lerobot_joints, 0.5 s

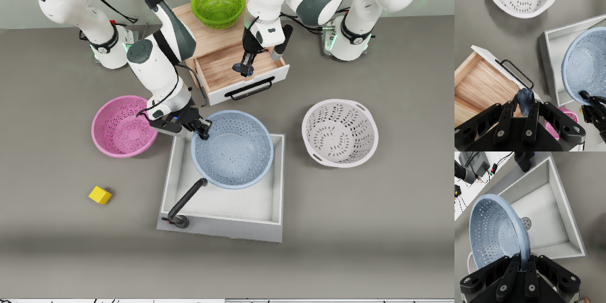R joints 57 13 -16 -122 21 156 51, 490 -79 207, 22 33 -92, -38 -84 -39, 12. L joints -69 -8 11 -134 1 138 -127, 282 63 273, 9 -18 -98, 92 -36 16, 35. Camera 843 23 1026, -34 -3 -94, 1 100 -4
{"right_j1.pos": 56.7, "right_j2.pos": 13.3, "right_j3.pos": -15.8, "right_j4.pos": -122.2, "right_j5.pos": 21.3, "right_j6.pos": 156.4, "right_j7.pos": 50.5, "right_grip.pos": 13, "left_j1.pos": -69.3, "left_j2.pos": -7.8, "left_j3.pos": 10.8, "left_j4.pos": -133.6, "left_j5.pos": 1.1, "left_j6.pos": 137.9, "left_j7.pos": -127.4, "left_grip.pos": 39}

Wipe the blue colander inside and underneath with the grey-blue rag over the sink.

{"right_j1.pos": 58.9, "right_j2.pos": 11.5, "right_j3.pos": -18.7, "right_j4.pos": -113.5, "right_j5.pos": 7.9, "right_j6.pos": 140.8, "right_j7.pos": 52.3, "right_grip.pos": 0, "left_j1.pos": -66.6, "left_j2.pos": 0.2, "left_j3.pos": 13.8, "left_j4.pos": -122.7, "left_j5.pos": -9.5, "left_j6.pos": 137.3, "left_j7.pos": -117.0, "left_grip.pos": 0}
